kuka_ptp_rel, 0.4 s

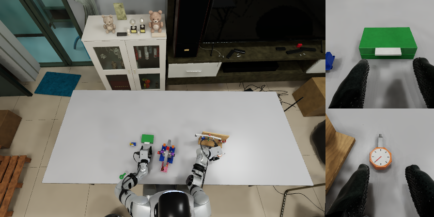R joints -30 1 -39 22 19 28 -70, 301 -334 37, 8 -77 -63, -99 -14 4, 40. L joints -27 43 -77 15 -65 -25 37, 361 148 35, 96 -7 -26, -7 -100 0, 47. Camera 28 42 1169, 49 -1 -87, -1 -100 0

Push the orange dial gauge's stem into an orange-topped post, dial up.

R: PTP_REL {A1 -0.47, A2 -0.24, A3 -1.12, A4 1.18, A5 0.67, A6 -1.11, A7 0.40}
R: GRIP(40.9)
L: GRIP(48.1)
